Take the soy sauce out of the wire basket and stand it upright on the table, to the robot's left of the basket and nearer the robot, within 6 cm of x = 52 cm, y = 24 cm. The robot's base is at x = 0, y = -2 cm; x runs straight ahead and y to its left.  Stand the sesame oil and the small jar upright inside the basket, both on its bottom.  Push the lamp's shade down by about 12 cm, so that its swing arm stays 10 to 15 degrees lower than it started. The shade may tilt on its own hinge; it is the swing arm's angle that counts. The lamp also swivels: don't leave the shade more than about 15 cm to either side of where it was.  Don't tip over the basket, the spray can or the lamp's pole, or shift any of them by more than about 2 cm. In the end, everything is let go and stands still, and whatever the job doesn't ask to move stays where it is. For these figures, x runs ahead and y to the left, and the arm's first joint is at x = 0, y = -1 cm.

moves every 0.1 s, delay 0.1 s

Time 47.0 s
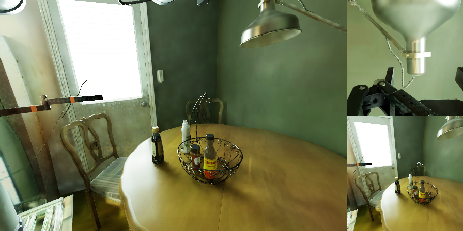C516 R573431397585524547450509586087e421454320

R517496512500501496500
R511501509
R507503507
R505504505
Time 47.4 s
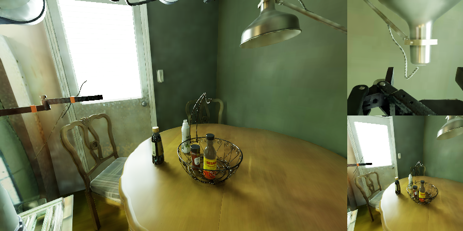C516 R576429399586521547451510587087e425456324

R504504504
R503504503
R502502502
hold
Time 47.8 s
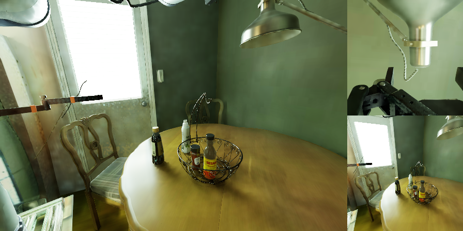C516 R578431400586521546451510586087e426457325

hold
hold
hold
hold
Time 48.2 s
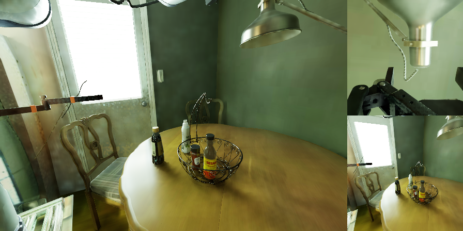C516 R578430400586520546451510586087e427458326

hold
R511503508500500499500
R523505517501499497500
R530507523501499496500
R540508526501500496500
R545507528501501496500
